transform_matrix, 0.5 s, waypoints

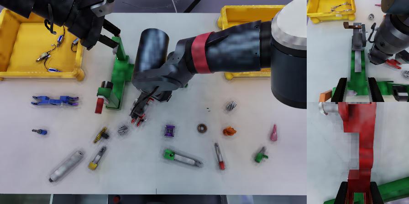R 350 2 32, 8 -4 -100, 51 86 1, 28. L 446 111 209, -8 -72 -69, -99 11 0, 29. Camera 143 3 602, 29 0 -96, 1 -100 0
right matrix: -0.856 0.511 0.076 0.350 0.510 0.859 -0.037 0.002 -0.084 0.007 -0.996 0.032; gripper: 0.028
left matrix: -0.074 -0.994 -0.078 0.446 -0.691 0.108 -0.715 0.111 0.719 0.001 -0.695 0.209; gripper: 0.029

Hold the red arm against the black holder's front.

right matrix: -0.855 0.514 0.073 0.350 0.513 0.858 -0.035 0.002 -0.081 0.007 -0.997 0.026; gripper: 0.000
left matrix: -0.085 -0.994 -0.076 0.446 -0.690 0.113 -0.715 0.111 0.719 -0.008 -0.695 0.209
